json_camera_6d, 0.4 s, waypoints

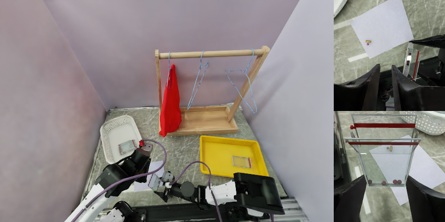R -45 386 713, -92 -9 38, 33 -72 61, 66. L -111 293 650, 17 18 97, 96 18 -20, 19. Camera 893, -3 -66 -75
{"right": {"position": [-0.045, 0.386, 0.713], "rotation": [-0.216, -0.686, -0.694, 0.327, -0.721, 0.611], "gripper": 0.066}, "left": {"position": [-0.111, 0.293, 0.650], "rotation": [0.211, -0.967, 0.143, 0.963, 0.181, -0.199], "gripper": 0.019}}

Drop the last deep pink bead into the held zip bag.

{"right": {"position": [-0.045, 0.385, 0.713], "rotation": [-0.216, -0.687, -0.694, 0.327, -0.721, 0.611], "gripper": 0.054}, "left": {"position": [-0.156, 0.310, 0.688], "rotation": [0.328, -0.912, 0.246, 0.929, 0.264, -0.259], "gripper": 0.019}}
